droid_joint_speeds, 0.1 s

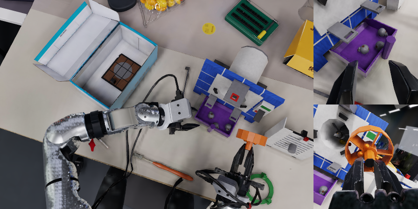R joints 12 -4 -1 -41 -25 4 9, 295 -159 145, 97 7 23, -6 -85 52, 13. L joints -64 50 -61 -3 -66 26 -12, 344 -19 58, 42 -76 -50, -88 -47 -1, 37. Camera 140 12 807, 25 11 -96, 39 -92 0

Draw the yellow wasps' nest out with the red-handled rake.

[0.00, 0.00, 0.00, 0.00, 0.00, 0.00, 0.00, 1.00, 0.25, -0.01, 0.16, -0.49, -0.37, 0.15, 1.17, 0.54]
